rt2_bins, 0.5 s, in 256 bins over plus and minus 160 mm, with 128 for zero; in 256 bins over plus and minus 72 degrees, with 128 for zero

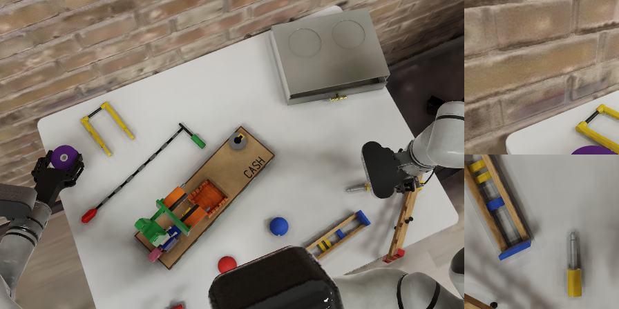R 177 -374 72, -2 -9 -100, 98 -22 0, 33. L 496 266 54, 75 -44 -49, -50 -87 0, 58. Camera 116 27 990, 25 -11 -96, -39 -92 0

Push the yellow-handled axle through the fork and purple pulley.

0 131 143 113 128 127 128 125 128 128 128 128 128 128 186
